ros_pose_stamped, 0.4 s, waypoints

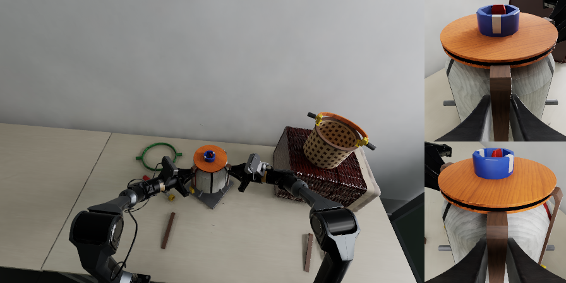R 409 -32 199, 34 88 -32, 93 -36 0, 15. L 382 131 196, 61 -73 -30, -77 -64 0, 15. Camera -111 36 962, 66 2 -75, 6 -100 3
right_pose: {position: {x: 0.4094, y: -0.0325, z: 0.1991}, orientation: {x: -0.671, y: -0.459, z: -0.480, w: 0.329}}
right_gripper: {position: 0.0151}
left_pose: {position: {x: 0.3821, y: 0.1307, z: 0.1963}, orientation: {x: 0.731, y: -0.341, z: 0.535, w: 0.252}}
left_gripper: {position: 0.0154}

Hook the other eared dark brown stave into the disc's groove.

right_gripper: {position: 0.0000}
left_pose: {position: {x: 0.3893, y: 0.1214, z: 0.1954}, orientation: {x: 0.730, y: -0.342, z: 0.535, w: 0.253}}
left_gripper: {position: 0.0000}
